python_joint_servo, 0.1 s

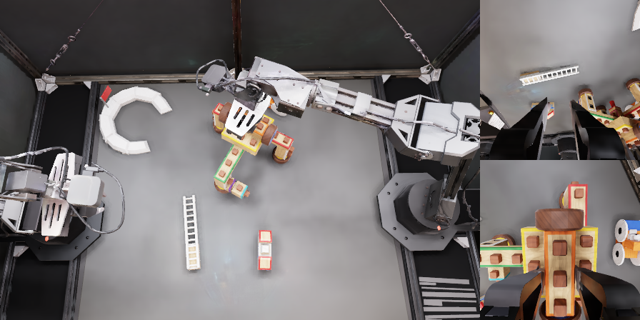R joints -22 23 -23 -4 83 11, 190 -23 185, 9 12 -99, 86 -52 1, 31. L joints -3 -49 39 2 76 0, -1 286 237, 0 -42 -91, 100 -7 3, 22. Camera -146 0 925, 31 0 -95, -3 -100 -1
right.servo_j([-0.378, 0.402, -0.408, -0.064, 1.444, 0.186])
right.gripper.move(0.031)
left.servo_j([-0.059, -0.857, 0.681, 0.033, 1.331, -0.005])
left.gripper.move(0.022)

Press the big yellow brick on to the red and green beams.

right.servo_j([-0.375, 0.401, -0.402, -0.055, 1.435, 0.184])
right.gripper.move(0.000)
left.servo_j([-0.061, -0.849, 0.696, 0.036, 1.334, -0.068])
left.gripper.move(0.021)
